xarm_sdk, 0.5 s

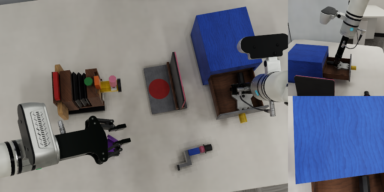R 379 -258 66, 27 -1 -96, -3 -100 0, 18. L 283 55 211, 14 -86 -49, -99 -16 0, 24. Camera 168 24 921, 26 -4 -97, -14 -99 0
right.set_servo_cartesian([378.7, -257.5, 66.0, 179.9, -15.7, -1.8])
right.set_gripper_position(250)
left.set_servo_cartesian([282.8, 54.8, 210.7, 179.8, -60.7, -80.7])
left.set_gripper_position(344)

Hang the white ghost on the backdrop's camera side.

right.set_servo_cartesian([385.4, -258.6, 89.5, 178.8, -4.0, -1.4])
right.set_gripper_position(17)
left.set_servo_cartesian([282.5, 54.9, 210.4, 179.8, -60.7, -80.7])
left.set_gripper_position(328)
